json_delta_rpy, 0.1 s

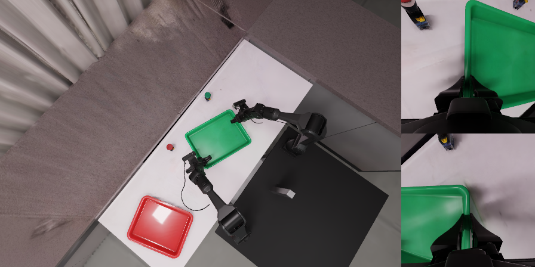R 370 -218 76, 34 13 -93, -39 -88 -27, 11. L 399 112 78, 22 -34 -91, -37 -90 25, 10. Camera 347 167 1273, 11 -15 -98, -80 -60 0

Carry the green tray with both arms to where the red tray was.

{"right": {"position": {"x": 4.1, "y": 13.7, "z": 0.1}, "rotation": {"roll": -0.2, "pitch": 0.2, "yaw": 1.0}, "grip": 0.00}, "left": {"position": {"x": -3.5, "y": 13.9, "z": 0.4}, "rotation": {"roll": 0.1, "pitch": 0.0, "yaw": 1.3}, "grip": 0.00}}
